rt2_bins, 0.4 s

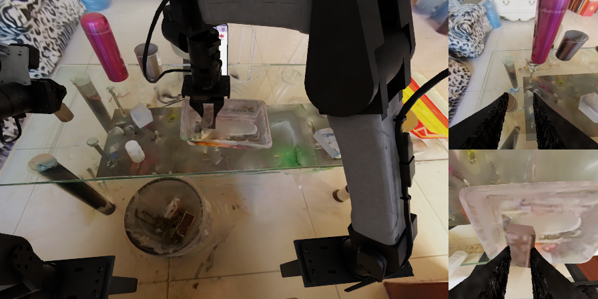R 337 -17 71, -4 -3 -100, -10 -99 3, 29. L 395 347 106, 84 -5 -54, -8 -100 -4, 40. Camera -23 -9 458, 54 -8 -84, -8 -100 4

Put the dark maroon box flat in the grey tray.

0 122 138 119 129 128 133 204 125 102 126 148 191 98 145
